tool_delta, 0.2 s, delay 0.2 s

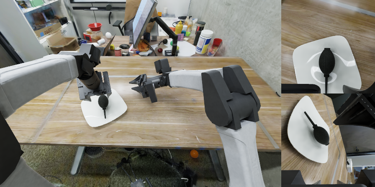R -49 449 486, -95 32 0, -31 -90 31, 33. L -192 423 372, -13 87 48, 96 0 27, 74. Camera 542, -1 73 69, 100 1 0

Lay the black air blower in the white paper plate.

R500500500500500500499 L498500501500500500499
